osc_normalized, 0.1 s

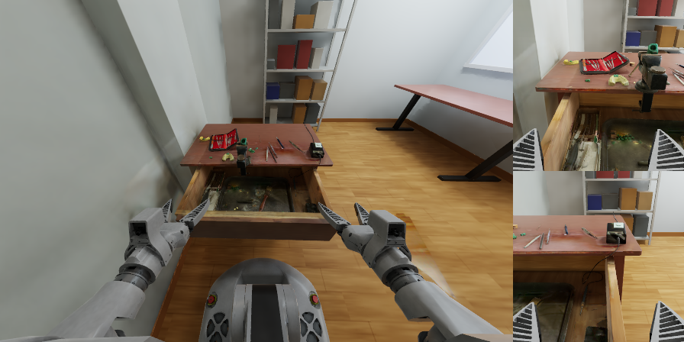R 346 -261 79, 93 -1 -36, -1 -100 0, 119. L 352 259 98, 95 0 -33, 0 -100 1, 119. Base. Camera 54 24 512, 74 0 -67, 0 -100 -1

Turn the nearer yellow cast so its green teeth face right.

[0.000, 0.000, 0.000, 0.000, 0.000, 0.000, -0.98, 0.000, 0.000, 0.000, 0.000, 0.000, 0.000, -0.98, 0.027, -0.015, -0.001]
